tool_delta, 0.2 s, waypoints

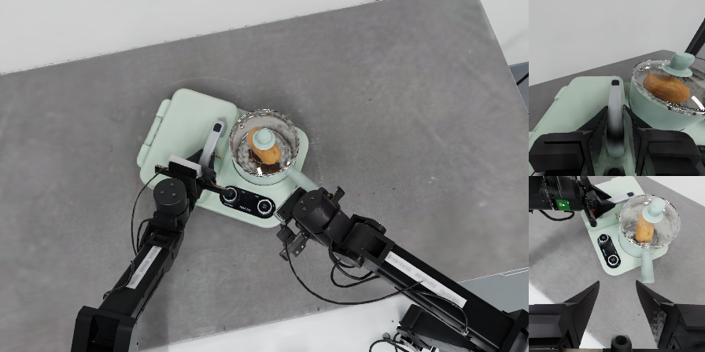R 62 933 175, -38 85 36, 68 -1 73, 61. L -132 994 324, 30 39 87, 95 0 -33, 23. Camera 1120, 0 96 27, 100 0 0

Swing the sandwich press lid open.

R500500500500500500501 L503500499499500499477
